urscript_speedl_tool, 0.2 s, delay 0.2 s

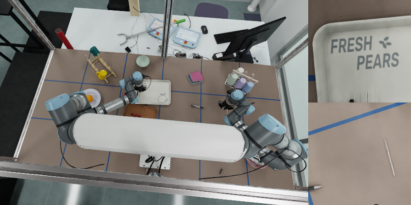R 614 1500 503, 2 100 0, 92 -2 -39, 26. L -130 1613 713, 0 100 0, 99 0 -11, 3. Camera 1650, 0 94 35, 100 -1 0

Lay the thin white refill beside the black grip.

speedl(in_tool([-0.004, -0.009, 0.004, 0.01, 0.00, 0.01]), a=5) # right
rq_move(179) # right
speedl(in_tool([0.001, 0.001, 0.010, 0.00, 0.00, 0.00]), a=5) # left
rq_move(255) # left
